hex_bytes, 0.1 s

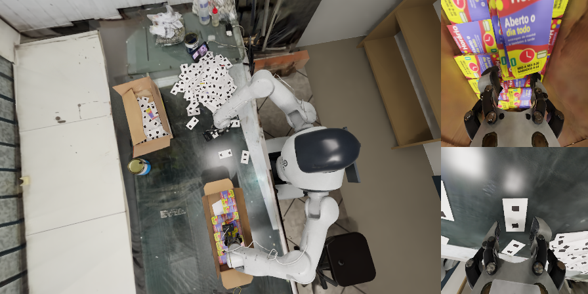R -20 1357 346, -12 99 -7, -55 -1 84, 65. L 76 1332 -352, -4 98 17, 98 1 21, 61. Camera 1388, 0 99 17, 100 0 0

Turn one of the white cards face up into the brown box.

7FA8068318008008007428067FE80680A8187FC77B
